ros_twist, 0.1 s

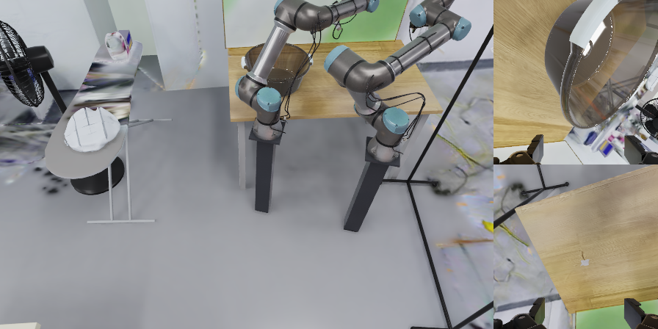R 377 -346 1148, 51 -1 -86, -2 100 -3, 87. L 604 198 952, -23 77 -59, -71 28 64, 88. Camera -1302 52 2027, 62 17 -77, 25 -97 0

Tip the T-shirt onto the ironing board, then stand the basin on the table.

finished: true
